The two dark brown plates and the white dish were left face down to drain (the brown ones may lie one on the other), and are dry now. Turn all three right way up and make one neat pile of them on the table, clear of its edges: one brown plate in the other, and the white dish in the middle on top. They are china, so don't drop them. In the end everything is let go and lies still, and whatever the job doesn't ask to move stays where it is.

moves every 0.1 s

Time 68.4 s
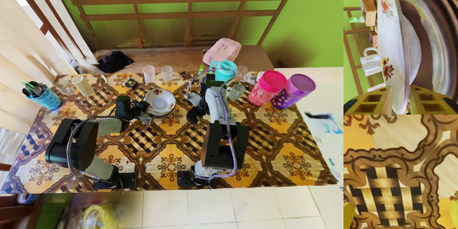C561 R533664340491599509574500567094 L467674361556551566465586463019

L490519487493498503508
L487520481492498503500
L484519476492498503500
L481514476494498503500
L480506476495499503500
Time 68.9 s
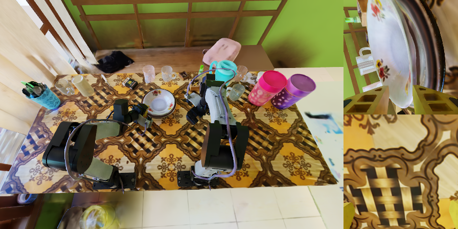C561 R533664340491599509574500567094 L464675357555551566466586462024

L480503475495499503500
L472495473491494504500
L466489471487488504500
L457481471484482503500
L451479471480477503500
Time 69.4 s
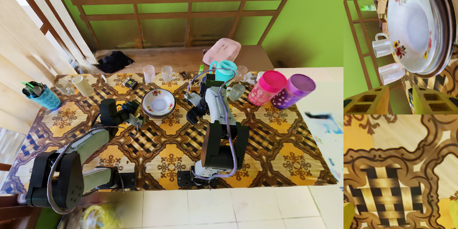C561 R533664340491599509574500567094 L454659352549546574470589464024

L461497477479480503500
L475515480479486503500
L486534481479492502500
L489536483481494502500
L489529487485494503500
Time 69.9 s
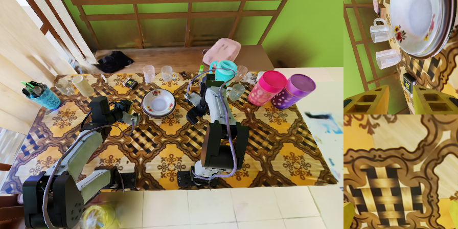C561 R533664340491599509574500567094 L448654350542551575474586456024

L490526488487494503500
L492523489488495502500
L494518490490497501500
L497514492493499501500
L499509494495500501500
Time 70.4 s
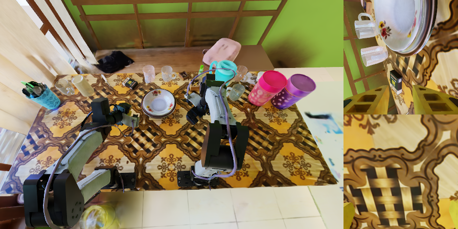C561 R533664340491599509574500567094 L446660348537559571475581446024

L501504496
L501502498
hold
L502498501
L502498501
L501498501
